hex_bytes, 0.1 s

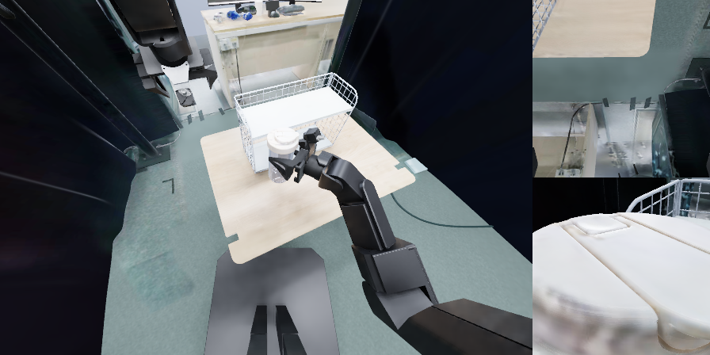R 36 335 279, -83 14 54, 55 5 83, 67. L -194 207 378, -16 91 39, -93 -1 -37, 99. Base. Camera 544, 0 86 50, 100 0 0

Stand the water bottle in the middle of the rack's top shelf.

8F388C7897B48067FD79E80080080080080080001F800800800
